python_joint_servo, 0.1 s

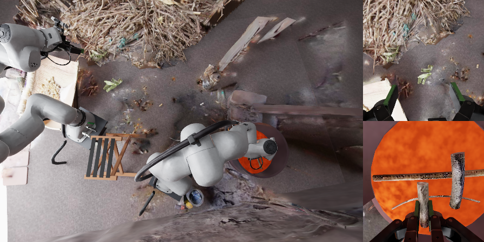R joints -11 16 -34 -135 24 154 -12, 371 -753 251, 11 -7 -99, -76 -64 -3, 17. L joints 4 -63 6 -161 2 127 10, 353 412 561, 50 0 -87, -1 -100 -1, 91. Camera 91 -384 1424, 19 10 -98, 47 -88 0
right.servo_j([-0.186, 0.275, -0.595, -2.363, 0.412, 2.693, -0.211])
right.gripper.move(0.017)
left.servo_j([0.073, -1.097, 0.099, -2.803, 0.031, 2.225, 0.179])
left.gripper.move(0.091)

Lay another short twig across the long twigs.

right.servo_j([-0.243, 0.390, -0.528, -2.300, 0.488, 2.753, -0.281])
right.gripper.move(0.000)
